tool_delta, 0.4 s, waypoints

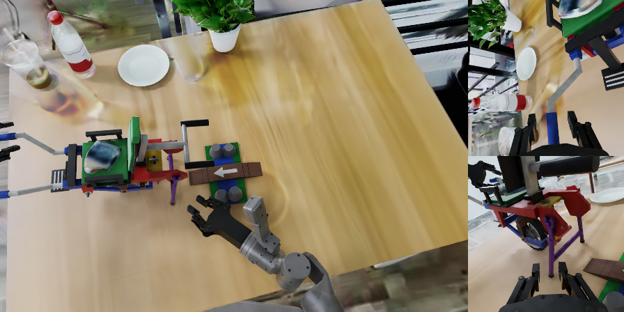R -85 797 254, -81 1 58, 56 28 78, 26. L -468 670 361, 57 55 61, 7 71 -70, 44. Camera 878, 0 90 43, 100 0 0

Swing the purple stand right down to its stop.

R508496497500500500501 L500500484501501499501
